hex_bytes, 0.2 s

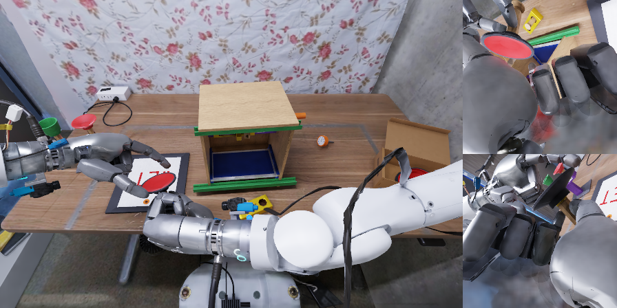R -143 387 236, -44 5 90, 90 7 44, 12, tips -53 -153 226, -54 -174 228, -20 -142 134, -1 -145 130, 17 -145 120. L -166 357 251, 59 72 -36, 12 37 92, 86, tips -88 119 215, -91 224 213, -35 150 115, -16 152 116, 7 157 113. Camera 609, -1 74 68, 100 1 0

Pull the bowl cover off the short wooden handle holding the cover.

800800800800800800FFF8008008008008008008008008008008008008008008008027FE84B80080080011E800800800800800800800800800800800800800800800
